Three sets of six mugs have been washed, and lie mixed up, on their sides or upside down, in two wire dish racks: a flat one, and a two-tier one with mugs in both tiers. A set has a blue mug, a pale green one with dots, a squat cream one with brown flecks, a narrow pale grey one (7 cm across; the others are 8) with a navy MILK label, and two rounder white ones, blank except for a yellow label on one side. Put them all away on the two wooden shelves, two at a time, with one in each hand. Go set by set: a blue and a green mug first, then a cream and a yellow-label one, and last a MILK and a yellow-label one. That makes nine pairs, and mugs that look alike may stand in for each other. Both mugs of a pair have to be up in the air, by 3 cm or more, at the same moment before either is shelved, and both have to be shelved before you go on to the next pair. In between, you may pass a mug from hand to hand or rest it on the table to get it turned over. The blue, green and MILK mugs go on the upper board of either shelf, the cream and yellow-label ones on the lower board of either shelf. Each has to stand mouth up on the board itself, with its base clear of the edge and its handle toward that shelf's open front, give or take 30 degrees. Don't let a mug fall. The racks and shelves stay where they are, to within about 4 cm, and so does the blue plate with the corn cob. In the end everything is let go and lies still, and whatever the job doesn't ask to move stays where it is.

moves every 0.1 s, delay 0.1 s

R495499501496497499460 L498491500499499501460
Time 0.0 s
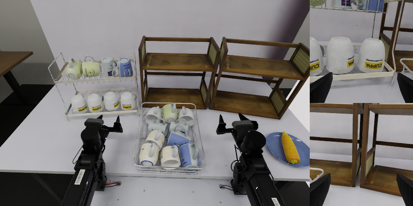C540 R584638391493489599600495506088 L443643396515500599599493485088

R490498501492495497460 L495482501498498502460
R481497502485490494465 L491467503497497503465
R476499503481488492483 L489459505496497504484
R468499503476483490494 L486449511494497505494
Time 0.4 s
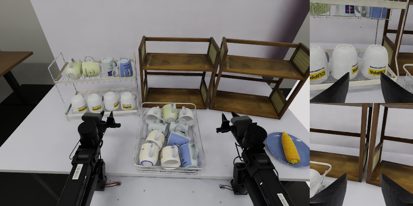C540 R580636391485502599599493515042 L440634397512504599599495488041

R463500502472480488500 L483445517492496505500
R457500500469475487500 L478444527492496505500
R454502497467473486500 L474446533492496504500
R451503493467471486500 L468453539492496504500
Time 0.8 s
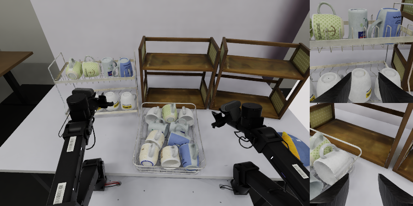C540 R565633393462540584589490545039 L433611405505513599600501494038

R452503489467470486500 L464457542492496503500
R453506485467470486500 L458466544492496503500
R453508482467470487500 L455472544492497502500
R458512481469473488500 L451481543492497501500
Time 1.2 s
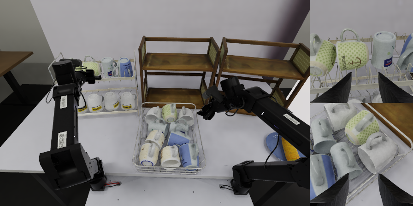C540 R549632391449571547568501573039 L420596420499521598600505500038

R463514482471476489500 L448488541493498501500
R471514483476480491500 L452495534494498500500
R475513485479484493500 L457499528495498500500
R482509488484488495500 L468502519496499500500
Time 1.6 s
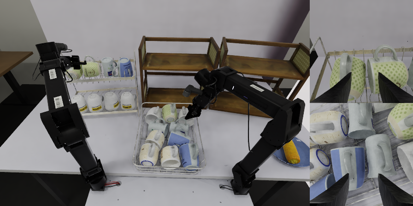C540 R533637387453588498543524587039 L397589438493530595600506505038

R486507490488491496500 L476503513
R493503493493495498500 L488503507
R497502495496497500500 L496502504
R499501498 L500501502
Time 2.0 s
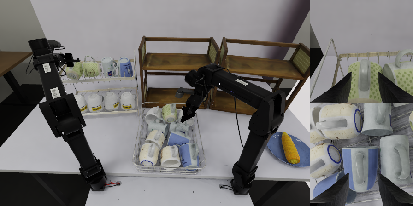C540 R528639385458589484536533587039 L390590443492533594600507506038

R498501498 L499501502
R498501498 L499502502
R498501499 L499502502
R498501499
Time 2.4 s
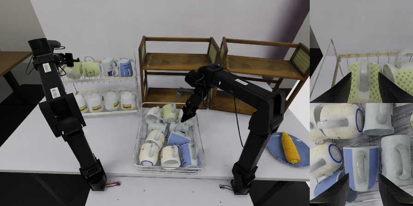C540 R528639384458589482536534587039 L390590443493533594600507506038

hold
hold
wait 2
R495508497501499499500 L499503507499502498500
R490516494503499499500 L497505514498503497500
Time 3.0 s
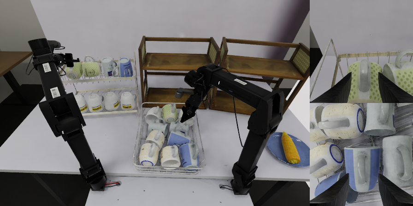C540 R528639384458589481535535587039 L389590444493533594600506505038

R489521495 L497509518498503497500
R490521499 L499509519
R493517501 L501506518
R495513501 L500504516
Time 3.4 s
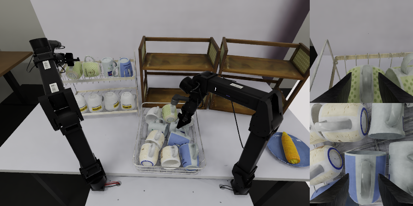C540 R524646381459589482533533588039 L388593450497535593600504502038

R498508502 L499503513
R500504502 L498503511
R501502502501501499462 L498501507
R501502501500501499462 L499500503
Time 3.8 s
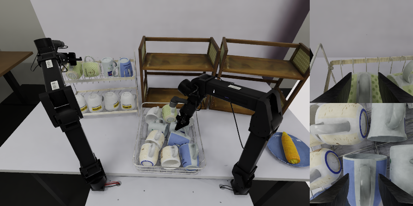C540 R522648381458589482533533588032 L389595455498535594600504501038

R501502501500501499477
R501501500500500499488
R501501500500500499488
R501501500500500499488
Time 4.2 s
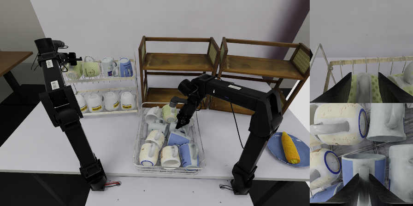C540 R522649381458589483534533588013 L389595455498535594600504501038

L499500501500499500461
L499500500500499500461
L500500500500500500477
L500500500500500500488
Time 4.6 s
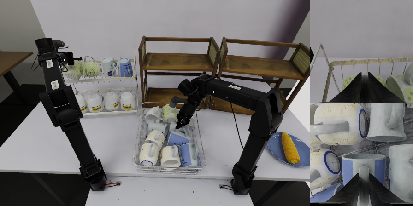C540 R522649381458589483534533588013 L388595455497535594600504502013

L500500500500500500487
L500500500500500500487
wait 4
R501490502 L499494503
R503480503 L497488507
R504472503 L498479507
R501467501499500503490 L499471504
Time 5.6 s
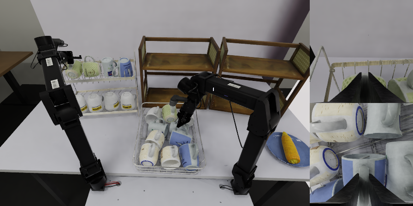C540 R524646383462591483535531588013 L387593457497537593600503502013

R501464502502501505490 L501468500
R502460502505501506490 L502470498
R497450511515503511490 L501480500
R492443518523506514490 L500489503
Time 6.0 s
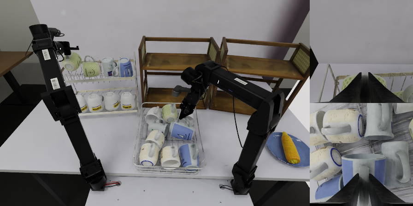C540 R525633385460591489536526589013 L387582458496535594600504502013

R483438532531509519490 L501491501
R476437542536510522490 L503486496
R473432548537512525490 L507475487504499501490
R474426548537514527490 L509469480505498502490
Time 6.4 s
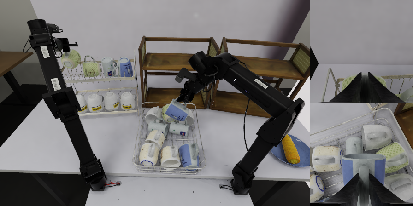C540 R522617394447582522542502591013 L387580458497536593600503502013

R479420546536516529490 L509471474505497503490
R484415544536517530490 L508475471504496503490
R494414543534520531490 L506484465503494502490
R502415541533521532490 L504492460501492501490
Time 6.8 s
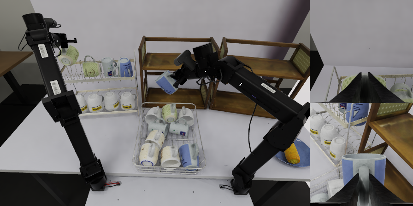C540 R515593412438542566564479574013 L391571447492533594600505507013

R512433542528522528490 L506494452502491502490
R518449543524522524490 L509494446504490503490
R532466546522527522490 L508497445506489504490
R544472547523532523490 L506500446507488505490
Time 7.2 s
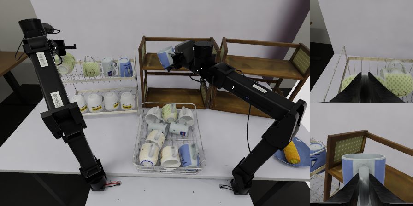C540 R518579429454506588586480546013 L393572428480534592598506519013

R552476538522532522490 L497515453505486505490
R553478526521529521490 L491526459503486505490
R543479513518521517490 L487540470502486503490
R533481505515514514490 L487548476502487501490
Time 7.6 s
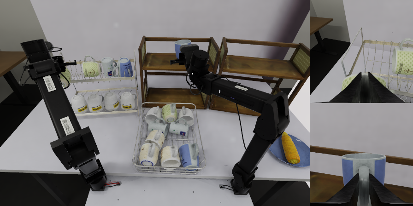C540 R535581445494484599600492505013 L393583410463531588593509536013

R517480498511506509490 L489553482502488500490
R508480495508502506490 L490554485502489499490
R502480494507499504490 L492555487503490498490
R501481495507498504490 L494555486503491497490
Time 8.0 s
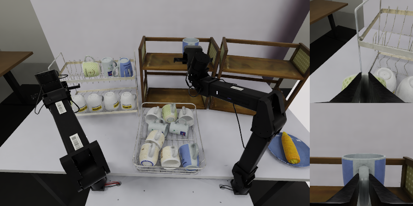C540 R541581446506478597600499494013 L389609402452536580587507549013

R502481495507498504490 L497551486503492498490
R501482495506498503490 L498546486504492499490
R501485496505498502490 L498532489504494500490
R501490497503499502490 L498520492504495500490
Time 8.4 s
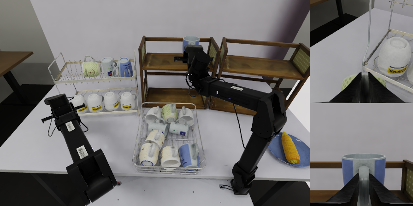C540 R541579446506475597600501494013 L389632397447541575582503557013

R500493498 L497503497505497502490
R500496499 L498495499504499502490
R500498499 L498490501504500503490
L498491501503500503490
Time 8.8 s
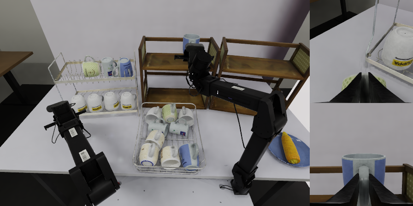C540 R541577445506473596600502495013 L389639395445541573580501560013

L499491501503500502490
L499492501503500502490
L499494501
L499495501
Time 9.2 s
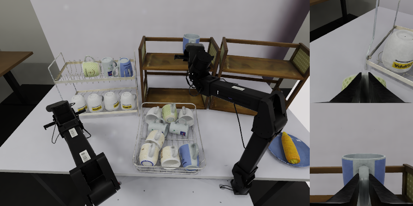C540 R541577445505473596600502495013 L388637395444539573580501560013

L500498501
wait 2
R500508513500499500490 L501509501
R500517526 L502520501499500500490
R500521532 L502524500
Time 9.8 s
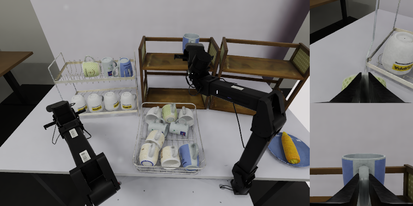C540 R541577447505472596600503495013 L388639395444537574580501560013

R500519530 L501520499498499500490
R500511521 L499512500
R500507514 L498509500
R500507509 L498508499
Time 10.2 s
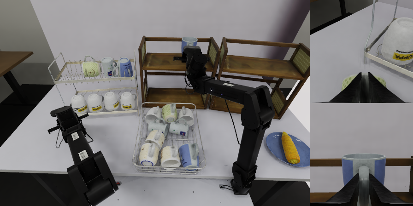C540 R541585458505474596600502495013 L389646395445539574580502560013

R500508507 L499508499
R500509504 L499505499
R500509502 L499503499
R500508502 L499502499500500500514
